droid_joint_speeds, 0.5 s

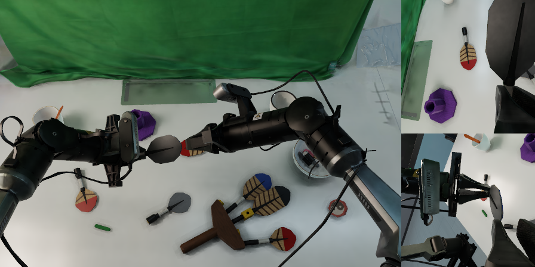R joints 22 97 -82 52 53 -19, 327 12 261, 11 82 -56, 41 -55 -73, 22. L joints -9 87 -66 -39 53 101, 340 134 189, 30 -55 -78, -95 -8 -30, 9. Camera 12 15 824, 51 -2 -86, -1 -100 2

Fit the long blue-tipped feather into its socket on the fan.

[0.14, 0.12, -0.02, 0.04, -0.18, -0.02, 0.77, 0.00, 0.00, 0.00, 0.00, 0.00, 0.00, 1.00]
